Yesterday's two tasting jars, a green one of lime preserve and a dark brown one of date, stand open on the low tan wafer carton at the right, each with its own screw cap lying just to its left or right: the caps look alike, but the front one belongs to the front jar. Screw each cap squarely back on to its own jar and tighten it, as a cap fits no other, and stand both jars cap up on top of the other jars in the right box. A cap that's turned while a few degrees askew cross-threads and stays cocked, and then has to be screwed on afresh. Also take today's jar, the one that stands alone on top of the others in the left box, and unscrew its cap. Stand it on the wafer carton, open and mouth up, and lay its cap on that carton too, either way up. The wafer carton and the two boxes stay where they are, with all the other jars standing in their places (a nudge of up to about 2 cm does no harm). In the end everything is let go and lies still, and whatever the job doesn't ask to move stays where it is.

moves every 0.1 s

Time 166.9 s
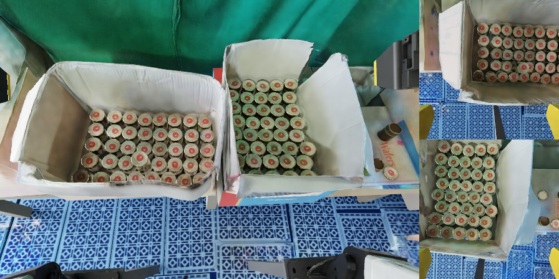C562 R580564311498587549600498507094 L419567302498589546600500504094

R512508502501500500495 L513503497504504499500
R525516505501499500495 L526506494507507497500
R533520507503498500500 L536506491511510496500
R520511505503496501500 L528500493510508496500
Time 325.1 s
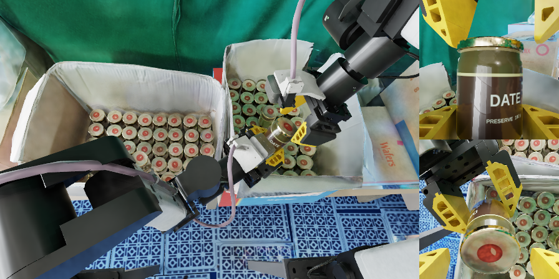C562 R543594308461591486488510599063 L540607307582495557557507418047

R498511499497500499495
R499511499497500499500
R499511499496500499500
R499510498496500499500
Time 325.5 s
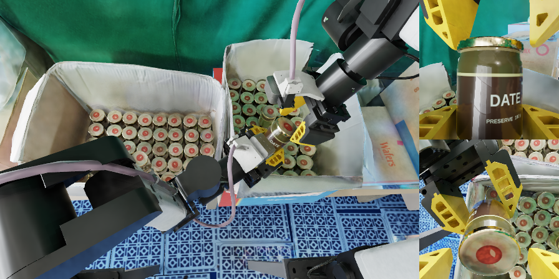C562 R543595308461591485488511599059 L540607307582495557557507418047

R499509499497500499500
R500506500498500500495
R500503500499500500495
R500501500499500500490
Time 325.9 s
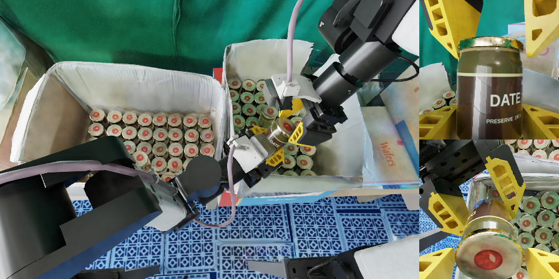C562 R543597308462591483488513598053 L540607307582495557557507418047

R500501500500500500490
R500500500500500500490
R500500500500500500490
R500500500500500500495
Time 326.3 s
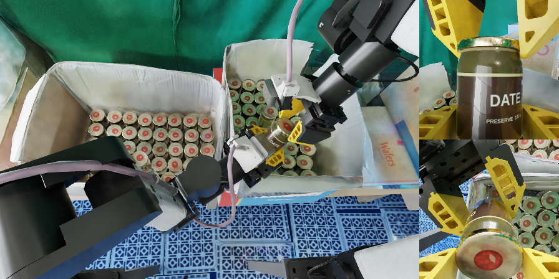C562 R543597308462591483488513598048 L540607307582496557557507418047

R500500500500500500495
R500500500500500500495
R500500500500500500505
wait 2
R500502499
R499505497
R499507497
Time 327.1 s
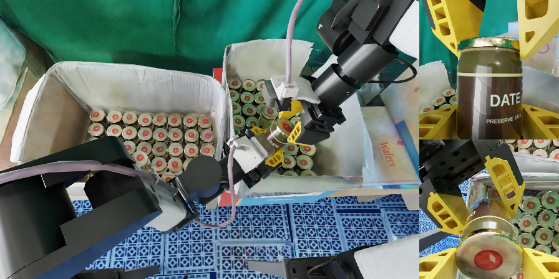C562 R543598308461591483488513598048 L539608307582497557557507418047

R499504496 L500497500
R499501497 L501494501
R500500497497508498500 L502493501
R500500497494516497500 L502493500
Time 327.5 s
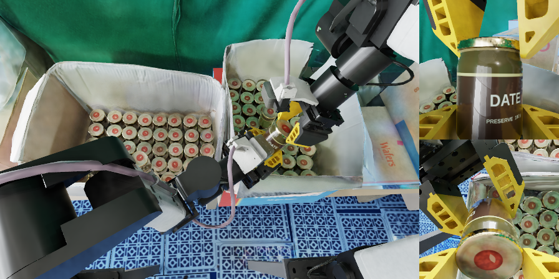C562 R542599308461591483491515599048 L539609307582498557557507418047

R500500497491522496500 L502494500
R500500496489525495500 L501494501
R500500496488526495500 L501494501
R500500496488527494500 L502494501
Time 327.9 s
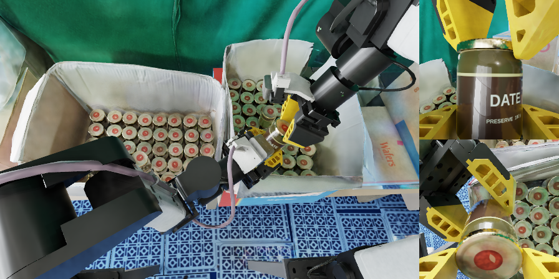C562 R542599307460590483515525596048 L539609307582497557557507418047

R501500497489525494500 L502495500
R502500497491522494500 L502496501
R502500497491520495500 L501497501
R502501497492519495500 L501497501
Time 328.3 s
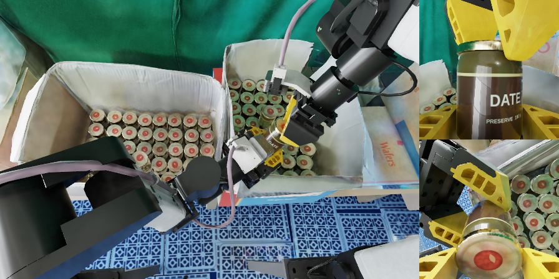C562 R542598307460590483536533587048 L539608307582497557557507418047

R502501497492518495500 L502497500
R502501497492518495500 L502497500
R502501497492518495500 L501497500
R502501497492518495500 L501497501
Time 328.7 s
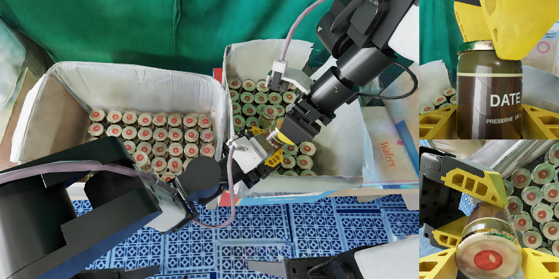C562 R542598306460590483551538577048 L539608307582497557557507418047

R502501497492518495500 L501497501
R502501497492518495500 L501498500
R502501497492518495500 L501498500
R502501497492518495500 L501498500
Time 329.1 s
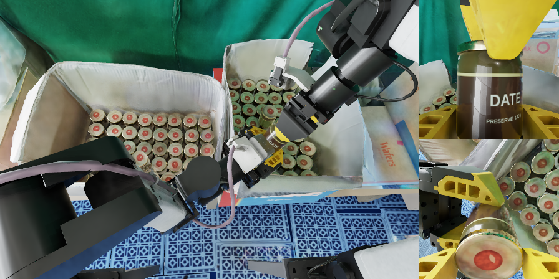C562 R542598306460590483565541564048 L539608307582497557557507418047

R501501497492518495500 L501498500
R501502497492518495500 L501498500
R501502497492518495500 L501498500
R501502496492517495500
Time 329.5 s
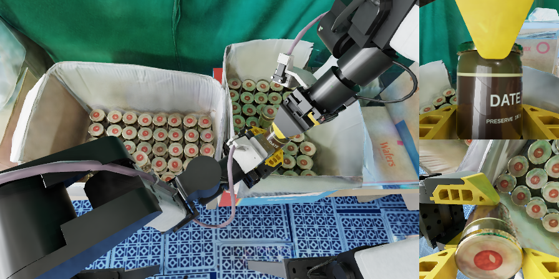C562 R542598306460590483576543548048 L539608307582497557557507418047

R501502496492517495500
R501502496491517495500
R501502496491518495500
R501502496491518495500
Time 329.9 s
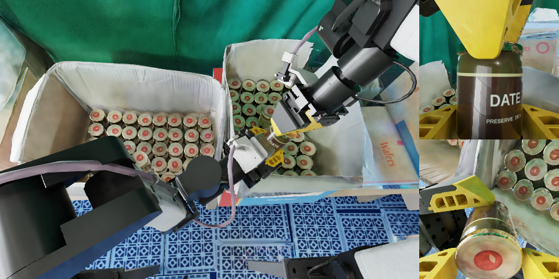C562 R542598305459590484584544531048 L539608307582497557557507418047

R501502496490520495500
R501502496489523494500
R501502496488525494500
R501503495487526494500
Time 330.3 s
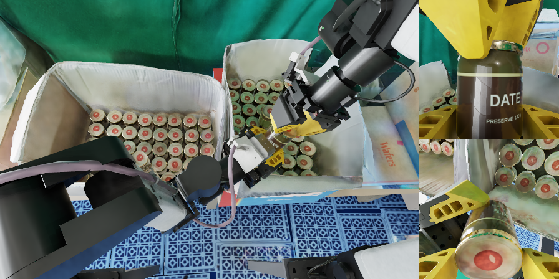C562 R542597305459590484590542508048 L540608307582497557557507418047

R501503495487527493500
R501503495487527493500
R501503495486527493500
R501503494486528493500
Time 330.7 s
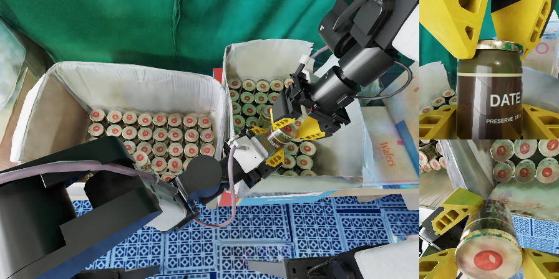C562 R542597305459590484590538480048 L540608307583497556556507418047

R501503494486528493500
R501503494486529493500
R501503494486529493500
R501503494486529494500
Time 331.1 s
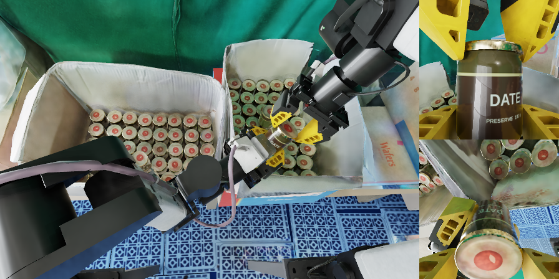C562 R542597304459590485583530453048 L540608306583496556556507417047

R501504494489521495500
R500504495492514496500 L498501502
R500504495494509497500 L498501502
R500504495495506498500 L498501502
